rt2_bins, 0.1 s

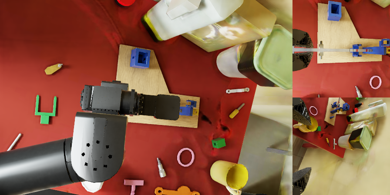R 273 -443 312, 75 31 -59, 39 -92 2, 92. L 429 117 104, 8 -35 -93, -98 -19 -1, 8. Camera 366 336 868, 12 -35 -93, 28 -89 37

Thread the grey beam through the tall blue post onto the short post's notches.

0 128 128 128 128 128 128 0 128 127 128 128 128 128 255
